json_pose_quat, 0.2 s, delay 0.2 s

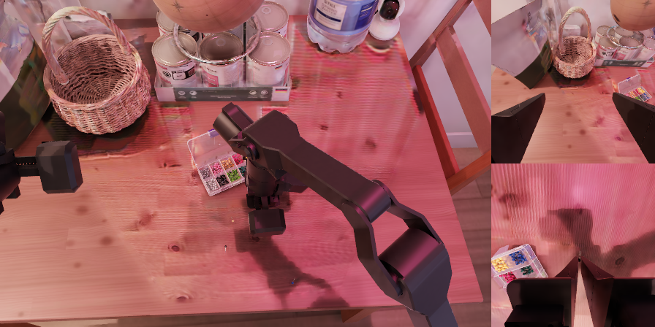R 375 -28 35, 2 1 -100, -100 -4 -2, 3. L 354 305 292, 76 1 -65, 1 -100 -1, 86. Camera 53 17 788, 47 -2 -88, -5 -100 0
{"right": {"position": [0.375, -0.028, 0.035], "rotation": [0.011, -0.722, 0.692, -0.004], "gripper": 0.003}, "left": {"position": [0.354, 0.305, 0.292], "rotation": [0.005, -0.907, -0.002, -0.421], "gripper": 0.086}}

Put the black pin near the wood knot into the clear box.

{"right": {"position": [0.375, -0.028, 0.055], "rotation": [0.015, -0.774, 0.633, -0.016], "gripper": 0.000}}
